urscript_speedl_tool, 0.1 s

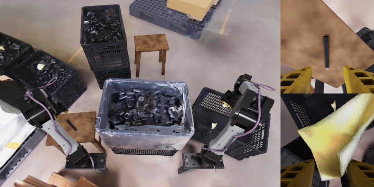R 536 874 456, 11 99 9, 65 0 -76, 45. L -510 952 419, 7 100 -1, 68 -4 73, 45. Camera 1464, 0 85 52, 100 0 0

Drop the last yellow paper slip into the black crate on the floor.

speedl(in_tool([0.083, 0.081, 0.244, 0.03, 0.17, 0.02]), a=5) # right
rq_move(148) # right
speedl(in_tool([0.000, 0.000, 0.000, 0.00, 0.00, 0.00]), a=5) # left
rq_move(132) # left
